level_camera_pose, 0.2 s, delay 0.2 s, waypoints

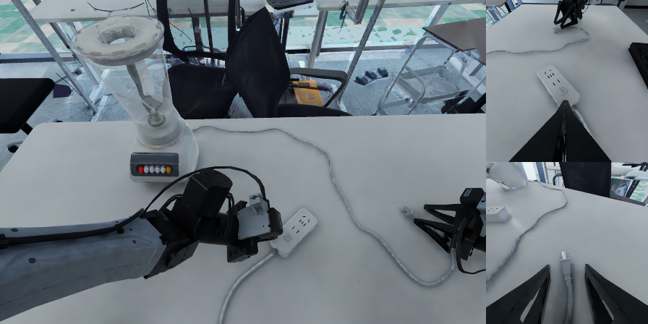R 418 502 204, -59 46 66, 75 0 67, 50. L 49 469 150, 83 55 6, 7 0 -100, 0. Camera 536, -2 81 59, 100 2 0
R604626301441546566575500567050 L512617287583555506507500400000

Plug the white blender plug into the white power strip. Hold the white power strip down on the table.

R604627302440543567575501566049 L513619287583556505507499400000
